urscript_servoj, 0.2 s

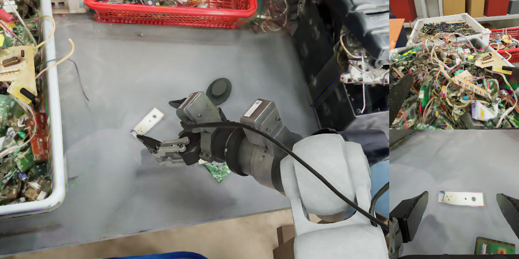R joints -42 80 24 74 -19 -28 -55, 619 -69 36, 50 57 -65, 75 -66 0, 77. L joints 77 -78 -30 -116 -13 21 3, 541 212 200, 96 -13 -24, -13 -99 2, 100. Camera 302 -3 772, 38 -16 -91, -7 -99 14
servoj([-0.7383, 1.3997, 0.4276, 1.2856, -0.3359, -0.4817, -0.9525]) # right
rq_move(60) # right
servoj([1.3524, -1.3571, -0.5236, -2.0181, -0.2203, 0.3600, 0.0580]) # left
rq_move(0) # left

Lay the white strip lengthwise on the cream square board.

servoj([-0.7258, 1.4152, 0.4222, 1.2305, -0.3405, -0.4441, -0.9301]) # right
rq_move(58) # right
